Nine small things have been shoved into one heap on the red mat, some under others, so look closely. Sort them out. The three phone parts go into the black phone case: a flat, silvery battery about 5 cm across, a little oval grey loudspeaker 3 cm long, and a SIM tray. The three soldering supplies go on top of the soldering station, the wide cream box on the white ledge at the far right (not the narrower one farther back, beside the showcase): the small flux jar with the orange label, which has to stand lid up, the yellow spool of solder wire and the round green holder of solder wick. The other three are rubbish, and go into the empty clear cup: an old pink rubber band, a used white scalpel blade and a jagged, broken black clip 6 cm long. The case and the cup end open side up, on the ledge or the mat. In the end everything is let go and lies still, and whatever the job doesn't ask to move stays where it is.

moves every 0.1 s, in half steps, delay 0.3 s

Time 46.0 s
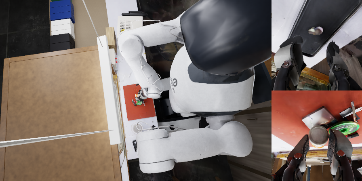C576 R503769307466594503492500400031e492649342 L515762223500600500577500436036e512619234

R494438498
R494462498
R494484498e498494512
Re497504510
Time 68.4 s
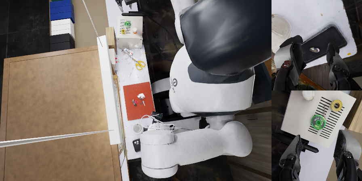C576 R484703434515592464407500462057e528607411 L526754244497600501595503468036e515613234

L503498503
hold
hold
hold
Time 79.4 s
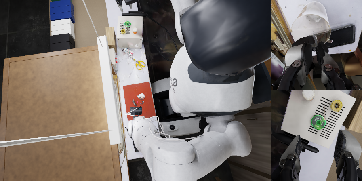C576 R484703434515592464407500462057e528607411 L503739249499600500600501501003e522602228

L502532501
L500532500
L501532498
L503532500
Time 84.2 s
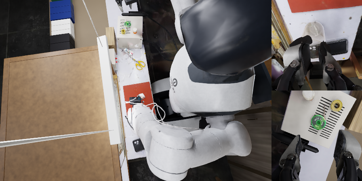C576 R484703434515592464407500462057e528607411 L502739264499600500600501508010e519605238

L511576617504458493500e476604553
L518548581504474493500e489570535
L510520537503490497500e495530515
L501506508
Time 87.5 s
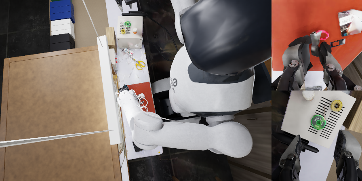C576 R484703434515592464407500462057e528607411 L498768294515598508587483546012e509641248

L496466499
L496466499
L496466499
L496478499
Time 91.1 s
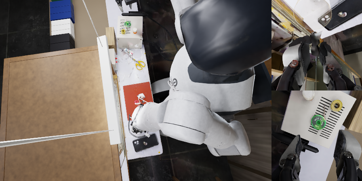C576 R484703434515592464407500462057e528607411 L501731247489597478591501458012e529593257

L503526505
L502526504
L497528503e476530466
L500532500e473534461
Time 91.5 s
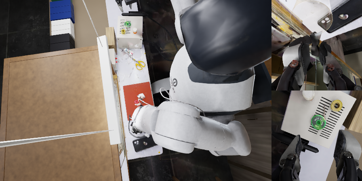C576 R484703434515592464407500462057e528607411 L501736246489597477591500458012e524598252

L503532505
L502524504
L500524500
L498528499e481532476
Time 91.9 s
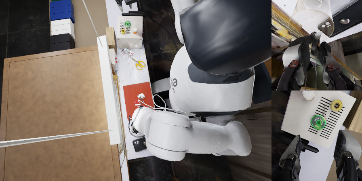C576 R484703434515592464407500462057e528607411 L501742246489597478591500458012e520604246

L500532500e481536470
L502532504
L502524504
L500512500500500500514
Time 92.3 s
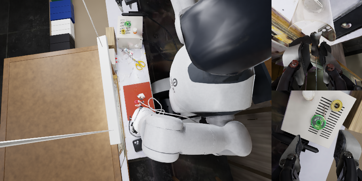C576 R484703434515592464407500462057e528607411 L501747246489597478590500457012e517608245

L498504499500500500506e498506490
Le498504490
hold
hold
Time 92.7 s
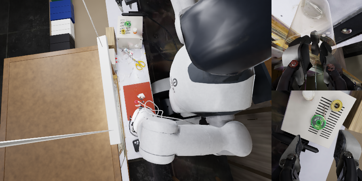C576 R484703434515592464407500462057e528607411 L502751246490597478591500458016e515612243

hold
hold
L500490500
L500476500
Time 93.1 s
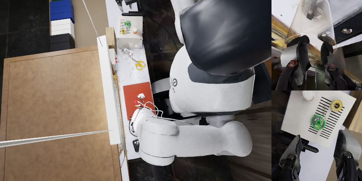C576 R484703434515592464407500462057e528607411 L501751246490597478591500458017e515612242

L499468502
L499468502
L500468500
L498468499
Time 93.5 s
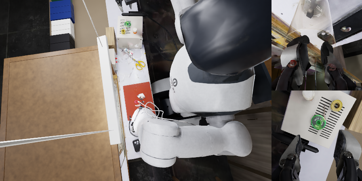C576 R484703434515592464407500462057e528607411 L502748246490597478591500458017e516610241

L497476500
L499476502
L502472501
L499468502
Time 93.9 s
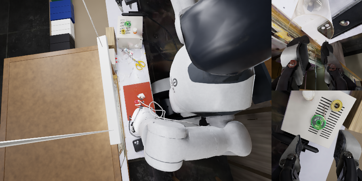C576 R484703434515592464407500462057e528607411 L502743246490597478591500458017e518605241

L499468502
L499470502
L500470500
L500476500
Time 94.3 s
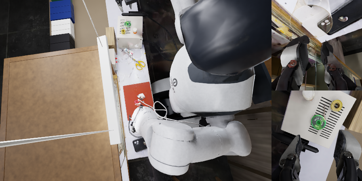C576 R484703434515592464407500462057e528607411 L501737246490597478591500458017e521600240

L499488502
L500496503
hold
hold
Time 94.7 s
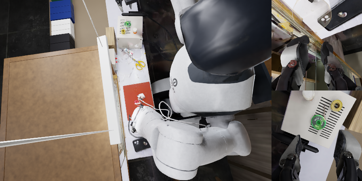C576 R484703434515592464407500462057e528607411 L501732246490597478591500458017e524596239

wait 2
L498504506501504498500e497502503
L486514525504516498500e491512511
L474530552505530497500e479528522
L472544576508544494500e471542533
L476556596511554491500e468552541
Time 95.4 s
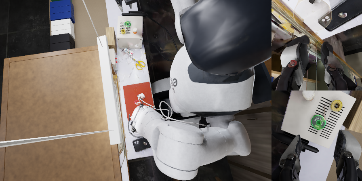C576 R484703434515592464407500462057e528607411 L501733248489597480589500455017e524597240

L484562608510560488500e468562547
L496566615512562486500e471568549
L508566614509562487500e476570550
L520560606506558487500e481570550
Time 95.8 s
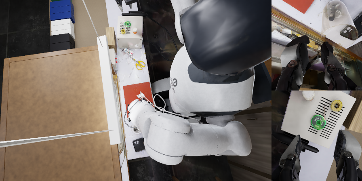C576 R484703434515592464407500462057e528607411 L495740261488599488573500432017e519604245

L525552597506552487500e488564545
L525544582503544490500e492554538
L521534562502532494500e497544529
L516520540501518496500e499526517
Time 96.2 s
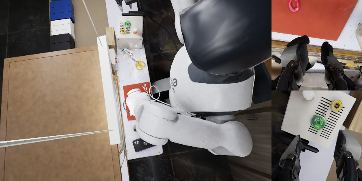C576 R484703434515592464407500462057e528607411 L497753286496600498531500405017e514618255

L507508516501506498500e499512507
L502504504
hold
hold
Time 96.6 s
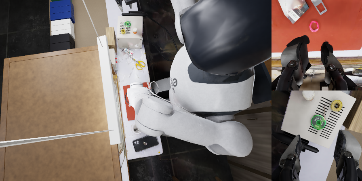C576 R484703434515592464407500462057e528607411 L500759296500600500512500401017e513625261

hold
L500514500500502500512
L500524500500502500512
L502530501500502500507e487542478
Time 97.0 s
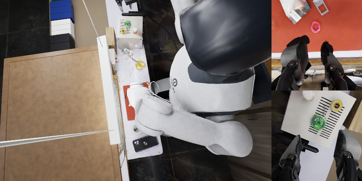C576 R484703434515592464407500462057e528607411 L500759296500600500511500401017e513626261

L502532501e485548469
L502522504
L502520504
L499524502
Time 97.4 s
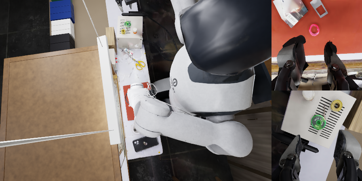C576 R484703434515592464407500462057e528607411 L500764296499600500509500400028e512631259

L500530500e494540482
L502532501e494544482
L503522503
L502514501
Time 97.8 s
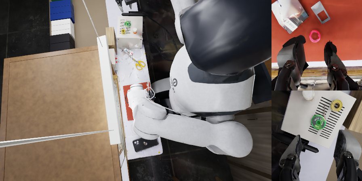C576 R484703434515592464407500462057e528607411 L500768296500600500509500400028e511636257

L497514500
L500514500
L502510501
L499504502500502500472e498510493
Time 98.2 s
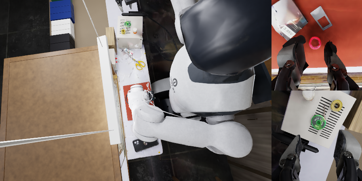C576 R484703434515592464407500462057e528607411 L500772296500600500510500400028e510642255

L499502502500502500472e499508492
L503500500498500499483
L500500500500500500483
L502500501500500500483
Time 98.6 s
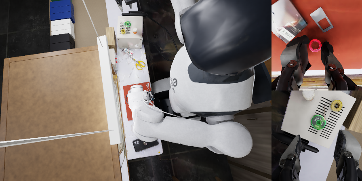C576 R484703434515592464407500462057e528607411 L500774297500600500509500400018e510643255

L500488500
L500476500
L497468500
L496468499
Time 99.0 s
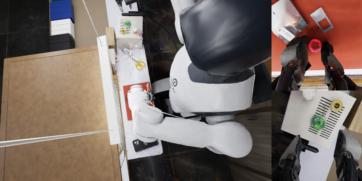C576 R484703434515592464407500462057e528607411 L500774297500600500509500400018e510643254

L496468499
L494476500
L494476500
L497472500e499482483
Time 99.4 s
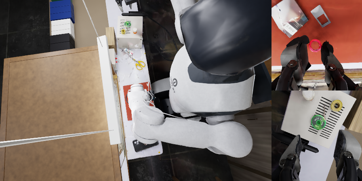C576 R484703434515592464407500462057e528607411 L501768296501600500509500400018e510639253

L497468500e499480483
L497466500
L497466500
L494476500
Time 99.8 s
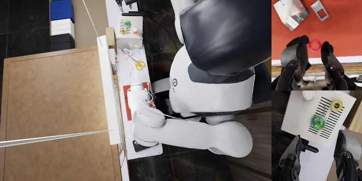C576 R484703434515592464407500462057e528607411 L500764296500600500509500400018e510635252

L496488502
L498496499
hold
hold
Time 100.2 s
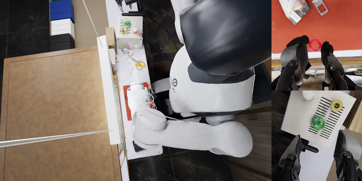C576 R484703434515592464407500462057e528607411 L500759297500600500509500400018e510632250

L497496500
hold
hold
hold
hold
